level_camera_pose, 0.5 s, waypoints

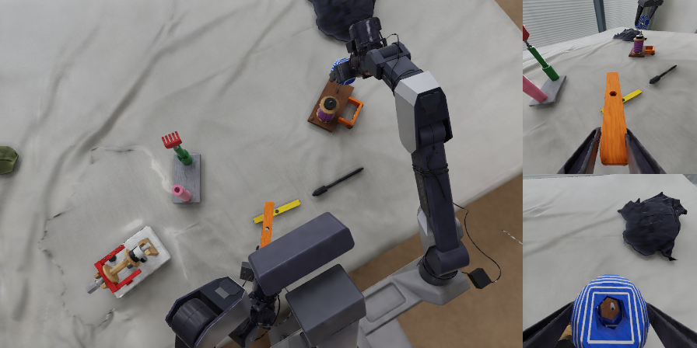R 245 916 511, -18 91 37, 92 2 38, 80. L 10 954 -4, 2 70 71, 99 8 -11, 26. Camera 1070, 0 98 21, 100 0 0
R561729378482591537592502538080 L502738249502570571599508489026

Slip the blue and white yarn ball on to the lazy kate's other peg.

R563730378483591539592501538040 L502738249502570571599508489000
